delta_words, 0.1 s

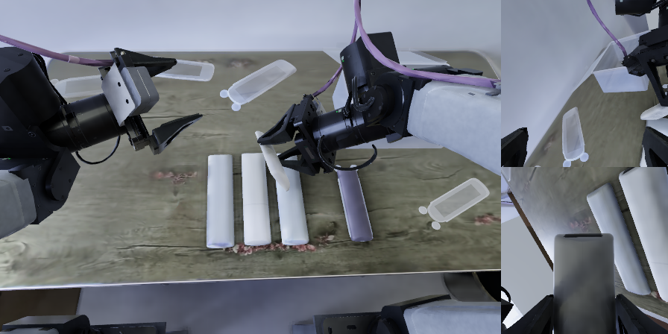R 49 412 253, -76 64 8, 57 72 -39, 42. L -91 317 289, 85 9 52, 44 42 -79, 80. Camera 557, 3 88 47, 100 -3 0

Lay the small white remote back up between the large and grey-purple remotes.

R right 35 down 26 near 11 tipaway 8 ccw 2 tipright 14 close 13 L left 24 up 4 away 24 tipnear 8 ccw 9 open 1
